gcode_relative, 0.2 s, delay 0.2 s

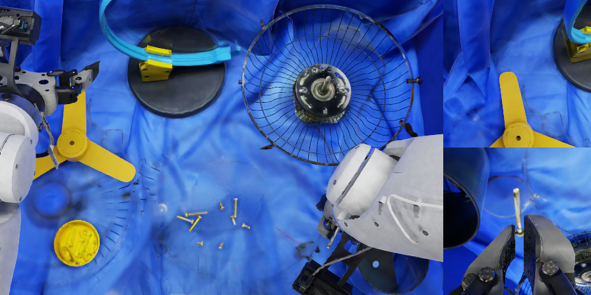R 309 -170 151, 0 0 -100, 57 82 0, 6. L 553 237 207, 79 -12 -61, -16 -99 -1, 120. Camera 186 4 1022, 27 -1 -96, -3 -100 0

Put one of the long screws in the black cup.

T1 G91 G1 X-15.3 Y-17.8 Z-5.9 A0.3 B1.3 C-5.9 S0.0
